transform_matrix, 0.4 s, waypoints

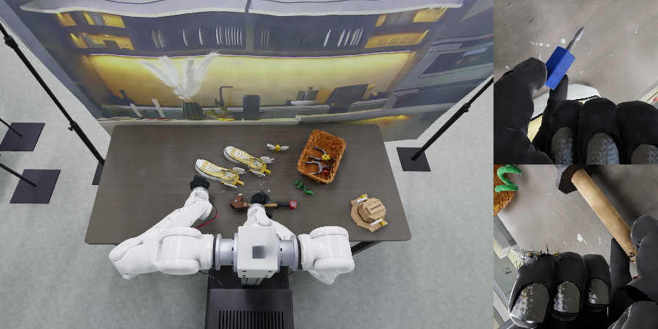R 317 -58 15, -1 -19 -98, -100 3 1, 11, tips 12 -146 198, 10 -158 188, 2 -128 109, 15 -127 98, 24 -125 89. L 378 254 67, -1 2 -100, 97 25 0, 12, tips -7 150 186, -2 162 181, -18 123 105, -6 123 92, 0 126 80. Camera -151 42 1347, 47 -2 -88, 0 -100 2
right matrix: -0.032 -0.999 -0.015 0.317 -0.982 0.034 -0.187 -0.058 0.188 0.008 -0.982 0.015; gripper: 0.011; thumb: 0.012 -0.146 0.198; index: 0.010 -0.158 0.188; middle: 0.002 -0.128 0.109; ring: 0.015 -0.127 0.098; little: 0.024 -0.125 0.089
left matrix: -0.246 0.969 -0.010 0.378 0.969 0.246 0.022 0.254 0.024 -0.004 -1.000 0.067; gripper: 0.012; thumb: -0.007 0.150 0.186; index: -0.002 0.162 0.181; middle: -0.018 0.123 0.105; ring: -0.006 0.123 0.092; little: 0.000 0.126 0.080

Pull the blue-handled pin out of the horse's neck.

right matrix: -0.033 -0.999 -0.015 0.317 -0.982 0.036 -0.188 -0.059 0.188 0.009 -0.982 0.016; gripper: 0.000; thumb: 0.011 -0.146 0.198
left matrix: -0.263 0.964 -0.033 0.389 0.934 0.263 0.243 0.295 0.244 0.033 -0.969 0.041; gripper: 0.000
